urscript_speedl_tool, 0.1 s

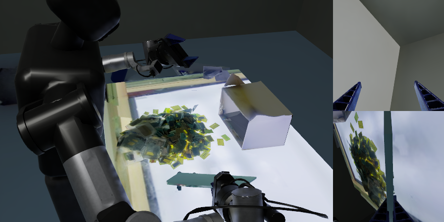R 147 775 617, -6 59 80, -7 80 -59, 7. L 76 463 940, 46 -44 -77, 61 79 -9, 75. Camera 895, 0 61 79, 100 0 0

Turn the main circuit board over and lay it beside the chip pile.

speedl(in_tool([0.002, 0.017, 0.016, 0.00, 0.00, 0.00]), a=5) # right
rq_move(255) # right
speedl(in_tool([0.002, -0.005, 0.000, 0.00, 0.00, 0.00]), a=5) # left
rq_move(69) # left
